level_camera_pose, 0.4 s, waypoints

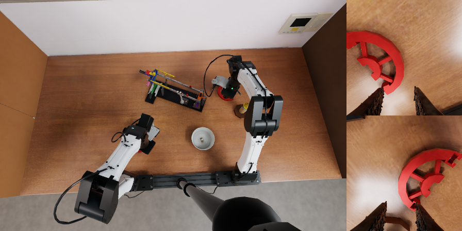R 291 892 412, 0 100 0, 49 0 87, 29. L -135 892 137, 0 100 0, 84 0 -54, 31. Camera 949, 0 95 31, 100 0 0
R573723353500600500549500587029 L466723284500600500584500446031

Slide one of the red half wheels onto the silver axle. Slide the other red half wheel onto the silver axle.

R573733353500600500550500587029 L466733285500600500584500446030
